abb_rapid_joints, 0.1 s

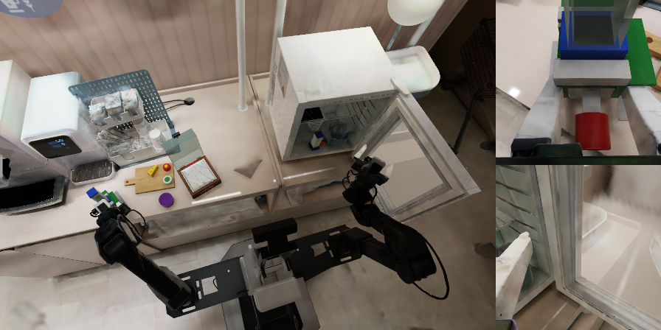R joints 2 64 -16 -47 -58 -1, 230 -477 314, 58 -82 -6, -82 -58 0, 98. L joints 30 121 -31 -64 -2 0, 396 552 100, 77 42 -49, 47 -88 -1, 48. Camera -51 93 1136, 41 -12 -90, -28 -96 0
T_ROB_R: MoveAbsJ [2.4,63.9,-16.0,-47.1,-57.6,-0.6], vmax, fine, tool0;
T_ROB_R: g_MoveTo 97.6;
T_ROB_L: MoveAbsJ [29.9,121.0,-31.0,-64.5,-1.9,-0.3], vmax, fine, tool0;
T_ROB_L: g_MoveTo 48.2;

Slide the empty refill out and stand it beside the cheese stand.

T_ROB_R: MoveAbsJ [11.0,67.3,-15.8,-50.2,-52.3,-0.4], vmax, fine, tool0;
T_ROB_R: g_MoveTo 97.4;
T_ROB_L: MoveAbsJ [27.1,110.5,-21.8,-65.2,-9.0,2.7], vmax, fine, tool0;
T_ROB_L: g_MoveTo 29.8;
